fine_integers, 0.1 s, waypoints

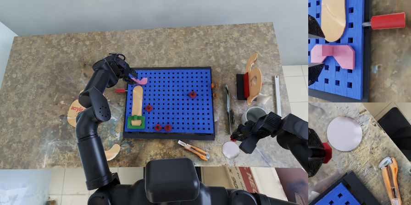R 250 -348 122, -8 20 -98, 66 75 10, 15. L 609 208 80, -1 -35 -94, 100 -2 0, 42. Camera 145 -14 1127, 28 9 -95, 1 -100 -9
24984,-34776,12168,-10404,-27997,-2423,1450,60878,20760,8006,20536,20072,-3723,4197

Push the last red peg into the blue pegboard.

26606,-31191,12453,-8437,-29709,-1997,0,60875,20662,8009,20514,20021,-3812,4272
